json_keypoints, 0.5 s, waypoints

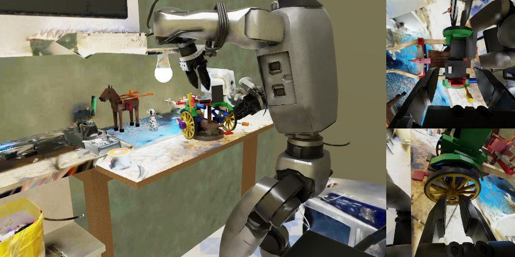R 197 -59 48, 36 83 -42, 93 -27 27, 18. L 239 43 154, -14 -36 -92, -96 28 4, 56. Camera -363 749 302, 64 -71 -29, -74 -67 0
{"right": {"points": [153.6, -159.4, 98.1, 179.1, -54.1, 43.1, 214.7, -64.3, 53.5]}, "left": {"points": [255.3, 86.3, 265.0, 201.9, 53.9, 155.6, 275.2, 32.7, 152.8]}}

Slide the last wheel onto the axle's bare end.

{"right": {"points": [157.6, -148.4, 98.4, 192.1, -45.5, 46.4, 210.6, -50.9, 51.8]}, "left": {"points": [255.3, 86.4, 265.0, 201.3, 54.2, 155.7, 275.6, 32.6, 152.8]}}
